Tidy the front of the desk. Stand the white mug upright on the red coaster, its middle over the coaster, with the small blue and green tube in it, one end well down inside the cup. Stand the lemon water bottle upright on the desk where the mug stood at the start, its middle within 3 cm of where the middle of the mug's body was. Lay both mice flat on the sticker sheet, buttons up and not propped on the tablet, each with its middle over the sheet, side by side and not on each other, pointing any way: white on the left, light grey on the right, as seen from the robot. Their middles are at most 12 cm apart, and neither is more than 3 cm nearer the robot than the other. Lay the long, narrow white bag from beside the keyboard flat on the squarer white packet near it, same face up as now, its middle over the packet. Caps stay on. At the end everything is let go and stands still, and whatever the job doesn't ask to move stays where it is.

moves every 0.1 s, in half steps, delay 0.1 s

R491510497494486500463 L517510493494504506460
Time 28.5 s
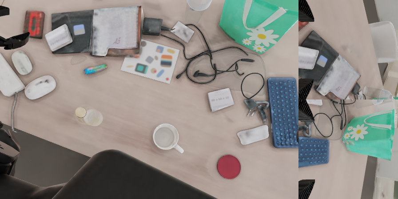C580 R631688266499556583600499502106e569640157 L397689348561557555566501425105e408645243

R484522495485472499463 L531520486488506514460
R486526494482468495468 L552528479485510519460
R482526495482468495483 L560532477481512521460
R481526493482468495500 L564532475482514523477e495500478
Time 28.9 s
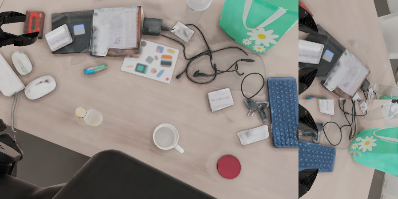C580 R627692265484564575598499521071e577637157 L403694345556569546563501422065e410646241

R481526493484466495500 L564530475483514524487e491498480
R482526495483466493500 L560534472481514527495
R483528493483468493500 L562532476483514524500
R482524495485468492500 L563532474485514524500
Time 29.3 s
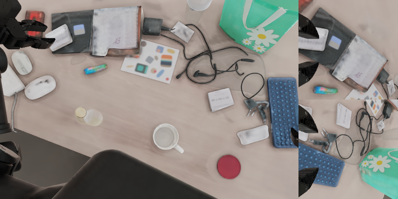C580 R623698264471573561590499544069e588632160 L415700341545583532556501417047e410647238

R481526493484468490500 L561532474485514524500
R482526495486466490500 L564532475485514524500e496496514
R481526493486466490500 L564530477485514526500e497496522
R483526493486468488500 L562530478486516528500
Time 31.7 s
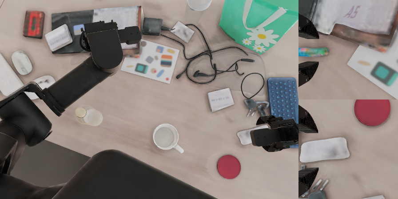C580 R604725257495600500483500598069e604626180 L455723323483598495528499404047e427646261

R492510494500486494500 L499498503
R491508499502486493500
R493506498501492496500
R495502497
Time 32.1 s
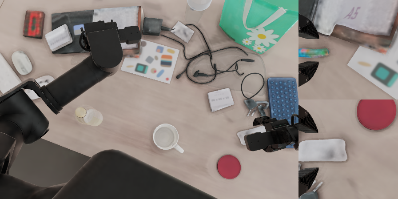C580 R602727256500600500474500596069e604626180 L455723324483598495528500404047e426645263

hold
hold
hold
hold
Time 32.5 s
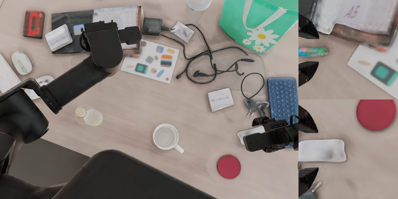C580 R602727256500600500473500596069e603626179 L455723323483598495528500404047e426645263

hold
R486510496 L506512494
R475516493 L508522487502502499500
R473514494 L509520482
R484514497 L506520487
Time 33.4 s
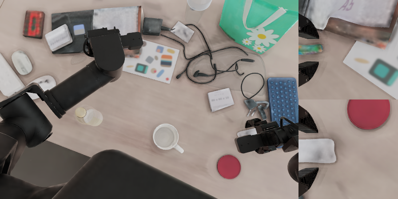C580 R597732254500600500473500596069e601629179 L457729321484599496527500404047e428646261

R496512501 L500512500
R496512501 L499514498
R496510501501500502500 L503512497
R498504501 L501506497
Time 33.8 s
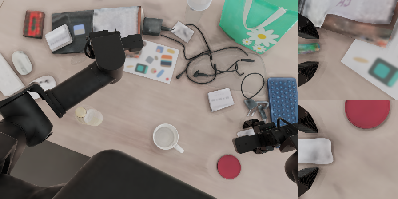C580 R596734254500600500473500596069e600629179 L456731321483598496527501404047e428646261

L503504495
L503502495
L503502497
hold
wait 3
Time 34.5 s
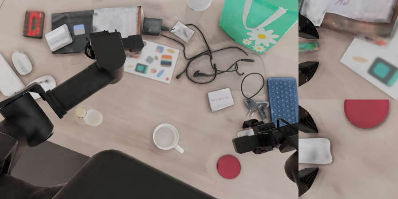C580 R596735254500600500473500596069e600630180 L457732321483598496527501404047e429646261

hold
R501500502500500500494 L499500498500502500494
R501500502500500500494 L500500500500502500494
R500500500500500500489 L498500501500500500489
R497502499500500500489 L496500501500500500489
R497502499500500500489 L498500501500500500489
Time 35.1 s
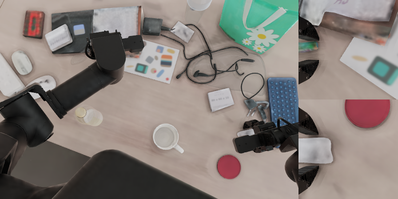C580 R596735255500600500473500596060e600630180 L457732321483598496526501404038e429647261

R498500501500500500489 L498500501500500500489
R500500500500500500489 L500500500500500500489
R499502498500500500489 L500500500500500500489
R499502498500500500489 L500500500500500500489
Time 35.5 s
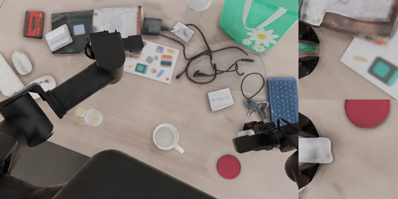C580 R596735255500600500473500596049e600630180 L457732321483598496526501404022e429646261

R499502498498500501494 L500500500500500500489
R499502498498500501494 L500500500500500500490
R499502498500500500494 L500500500500500500491
R499502498500500500504 L500500500500500500494
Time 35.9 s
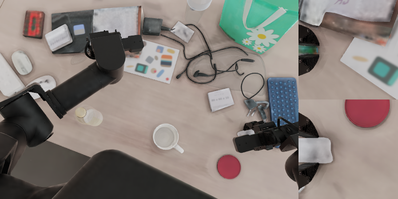C580 R596734255499600500473500596049e600630180 L457732321483598496526501404017e429646261

L500500500500500500494
L500500500500500500504
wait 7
R499484498500500500490 L502482499501500497490
R499466498 L501462497501502496490
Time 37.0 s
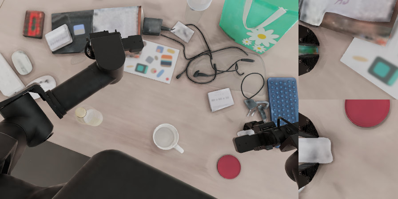C580 R596734254499600500473500596049e600630180 L457731321484599496526500404017e427646261

R492460520 L508448491503504484490
R478462536 L513442483508506472490
R464476551 L514442479509506468490
R460490559 L514444477508506466490
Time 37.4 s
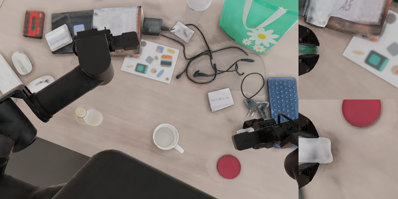C580 R592728259500600499473501596048e599631181 L459719318501600500523500403017e416645255

R456496558 L515446476507506464490
R458496558 L513446475507506464490
R458496558 L514444470506506467490e452488436
R459496557 L515444468506506467490e462488432
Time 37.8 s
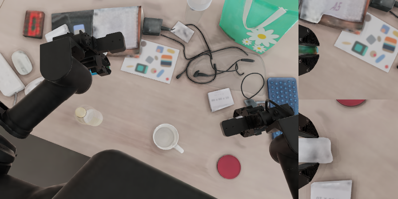C580 R584728268499600499473501596048e595636188 L463709314524597504518499402017e406644243

R459494557 L520444464506508467490
R461494555 L523448459505506469490
R476494537 L512468473504504480490
R476496537 L516470470503504482490
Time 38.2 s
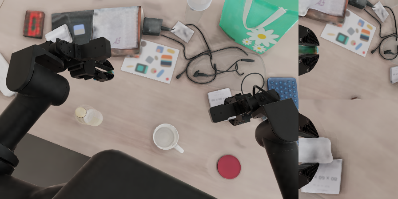C580 R576728277499600500473500596048e589640196 L468699306545589505512500401017e401642230

R470498545 L525460460503506476490
R474494538 L516474472501504483490
R483496531 L512480473500504487490
R483500531 L527470460502508480490
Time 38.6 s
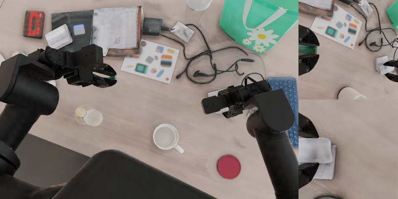C580 R571728284499600500473500596048e586642202 L472692300557582504508500400017e400641221

R478504530 L532468450502508479490
R486510523 L530472448500506481490
R496512514 L532474448500506481490
R499510509 L533478445499508484490
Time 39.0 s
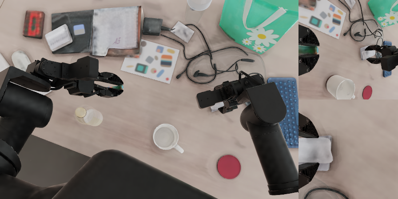C580 R567730288499600500473500596048e583643206 L479686290569573501501500400017e401639212

R502504506 L533484445500506485490
R499498504 L537486444500506485490
R499496504 L537492440498508486490
R499496504 L538494442498506488490e489478472
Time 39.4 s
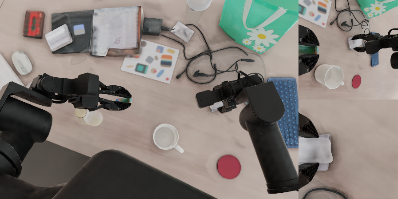C580 R567731288499600499473500596048e582643207 L486683279576565497496501400017e402636203

R499496504 L537496440499506490490e486476475
R499496504 L536496436497508490490
R499498504 L534496443497506490490
L531496452499504492490
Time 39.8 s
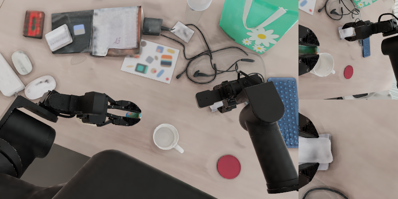C580 R567731288499600500473500596048e582643207 L494682267581559493491500400017e400632198

L526498462498504494490e489486493
L514498479e486492502
L511498482499504498490
L512498479
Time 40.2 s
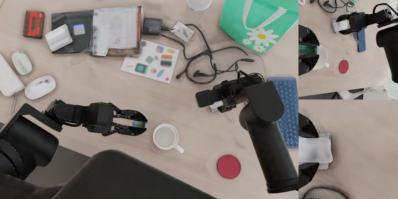C580 R567731289499600500473500596048e582643207 L498681261582556491489500401017e399630196

L512498479499502496490
L510498484
L508500487
L508500487499500498490e492494502
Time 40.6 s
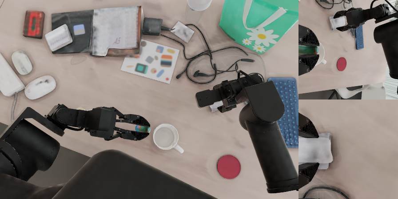C580 R567731289499600500473500596048e582643207 L500681258583555490488500401017e399629195

L509498489501502496490e490494503
L506500487
L505502490
L504500492
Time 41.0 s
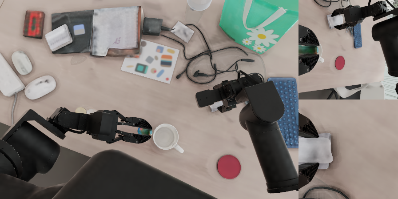C580 R567731289499600500473500596048e582643207 L501681256584553489487500401017e398629195

hold
hold
hold
hold
R500500500500500500519 L520500498
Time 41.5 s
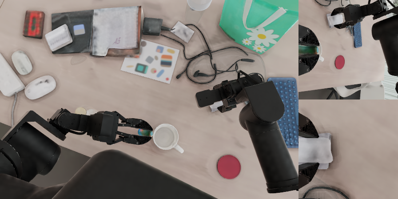C580 R567731289499600500473500596048e582643207 L502681255584553489487500401017e399629195

R500500500500500500519 L541502495
R500484500500500500515 L561498493
R500470500500500500506 L571498492
R504450501499500503500 L569512493
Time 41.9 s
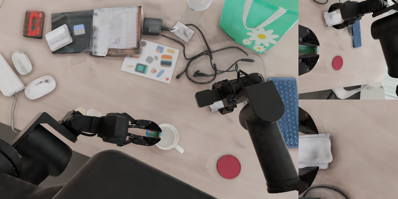C580 R567729289499600500472500596065e583643207 L510681254584554489487500401017e402633196

R506440500498502507500 L563528493e524532530
R513430508497502516500 L538550494e508522533
R516428512493500525500 L519562494497502499490
R521454512498502513500 L505544496
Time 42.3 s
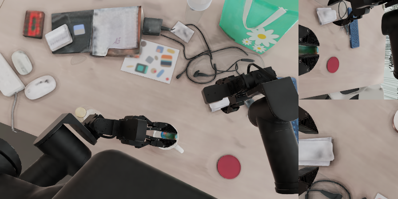C580 R566717288489599496472501596066e586641207 L521688253584553489487500401017e407638201

R520470510497502511500 L500540500
R509472503493500519500e530474516 L503542501
R520468510497502516500e535470518 L498546501e495508523
R518484505497502505500 L501524502e492504520
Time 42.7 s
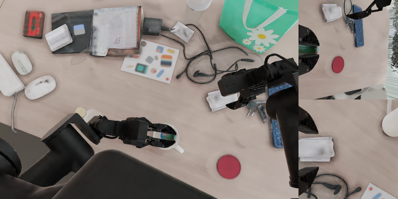C580 R568709290477597493472500596066e590637210 L521697253584552489487500401017e407639203

R506496500 L498522501
L502522499
Re515486501 L500524500
Re520484502 L500518500
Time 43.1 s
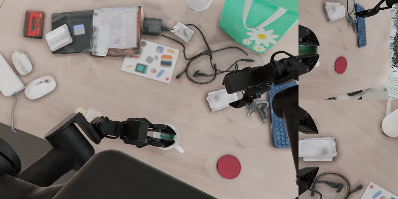C580 R569708291475597493473500596066e592635211 L521702253584553489487500401017e407640205

R508500498 L501514502
L503512501
L503512501e496502514
L502512499e494502514
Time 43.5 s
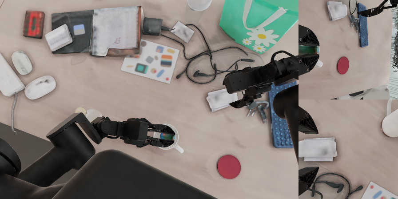C580 R570708291476597492473501596066e594634212 L521705253584553489487500401017e407641206

L498512501
Re516486503 L500506500
Re513488502
hold
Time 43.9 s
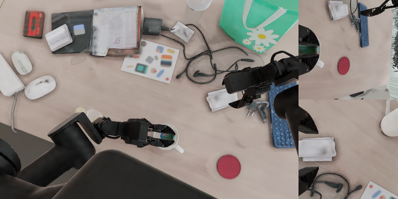C580 R570708291475597493473500596066e596633212 L521707253584553489487499401017e406641208

hold
hold
hold
hold
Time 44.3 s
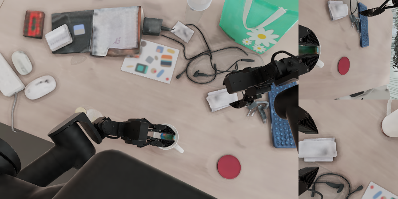C580 R570708291475597492473501596066e596632212 L521707253584553489487500401017e406641208

hold
hold
hold
hold
R500500500500500500540 L498500501500500500514
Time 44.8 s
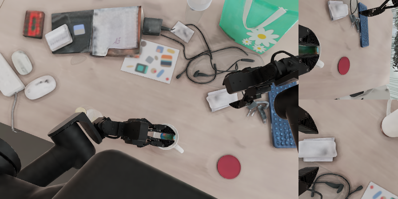C580 R570708291475597492473501596066e596632212 L521707253584553489487500401017e406641208

R500500500500500500540 L498500501500500500511
R500500500500500500530 L500500500500500500508
R500500500500500500513
hold
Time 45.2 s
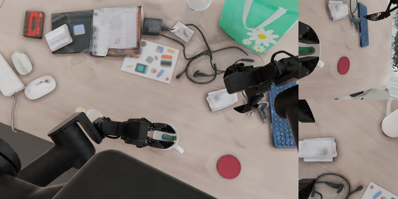C580 R570708291475597492473501596105e596632212 L521707253584552489487500401026e406641208

hold
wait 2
L494484502
L488466502
L474448504501500502500
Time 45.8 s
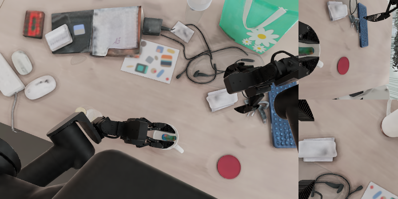C580 R570708291475597492473501596106e596632212 L520705253584552489487500401026e405640208

L464440505
L475456506
Re511488503 L465470509502498506500
Re514486504 L449468512501498510500
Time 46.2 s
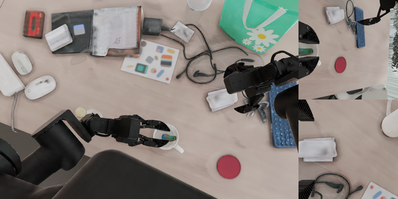C580 R570708291475597493473501596106e596632212 L514695254584554489487500401026e400636206

L444464514501498510500
L444464514501496508500
R489490493 L444466514501496508500
R481480485501504502500 L442468514501498510500
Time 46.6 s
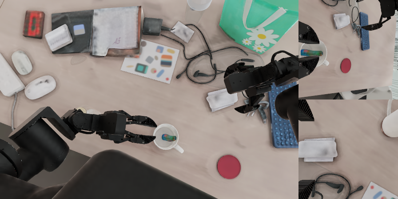C580 R569707290476597492473501596106e598631211 L502687258580560492490500401026e393629203

R466486473499508503500 L442468514501498510500
R455496464499508503500 L442466516501498508500
R445502459499508504500e507502464 L442468514501498508500
R446502456499508504500e508500466 L440468517503496510500e488470476
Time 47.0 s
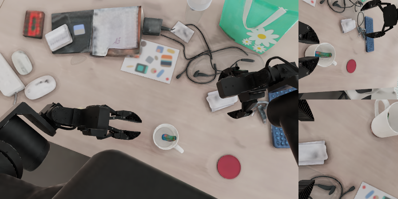C580 R562705286474596494478500598106e598632206 L492681261576564493491499400026e388624201

R447504454499506503500 L442468514501496510500e492472475
R444504455499508503500 L442468516501496510500
R444504455499508503500 L443468518501498510500
R441504454499508504500 L440470517501498510500
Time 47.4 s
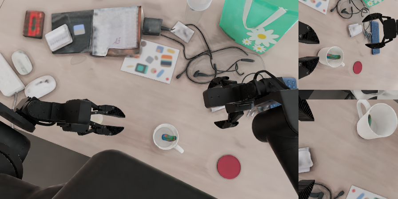C580 R552705278472596496485500599106e597634200 L480675264572569495493500400026e386618197

R441504454499508504500 L438474518502496508500
R441504454497508503500 L436480516502496506500e509482468
R439502454497506505500 L433488515500498506500
R437502453499506504500 L431494516500498506500
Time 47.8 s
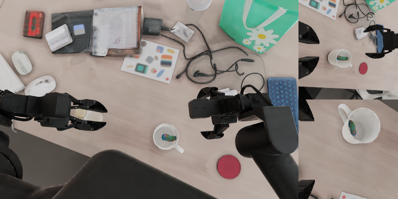C580 R540705269469595498492500600106e594637193 L466669267568573496494500400026e386613193

R441502454499508503500 L430500516
R437502453497508505500 L429506514
R442502458497506505500 L434510511
R450502461499504504500 L446510509
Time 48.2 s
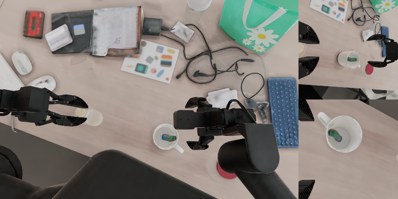C580 R530705262468595500498500600106e590639188 L454669269567574496494500400026e386611190

R461502469499504503500 L456508506
R474504477 L474504504
R477502482499502503500 L480504502
R480502483 L480504502
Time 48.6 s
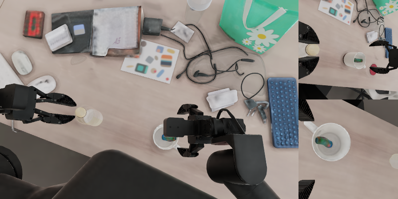C580 R524705258467594501502500600106e587641185 L447671271567574497495500400026e387610189

R477502480 L478504503
R480502483499500503500 L484502501
R483502487 L485502500
R486502488498502501500 L485502500
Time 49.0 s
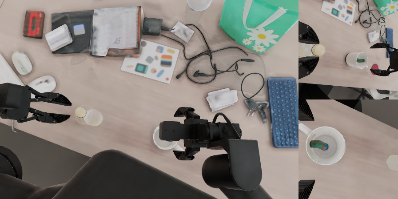C580 R521705256466594501503500600106e585642184 L443671271567574497495500400026e386610189

R485502486 L485502500
R482502485501500502500 L487502500
R488502487 L492502501
R493502490 L496502499
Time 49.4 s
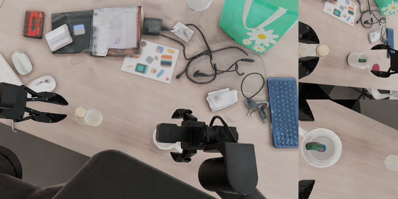C580 R519705254466594502504499600106e584642183 L441672271567574497495500400026e386610189

R498504494
R498504494
R498504494
R499502496
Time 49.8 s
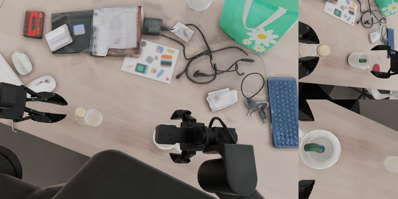C580 R518705254466594502504499600106e584642183 L440672271567574497495500400026e386610189

hold
hold
hold
R492514501498502501500 L500518500500498500540
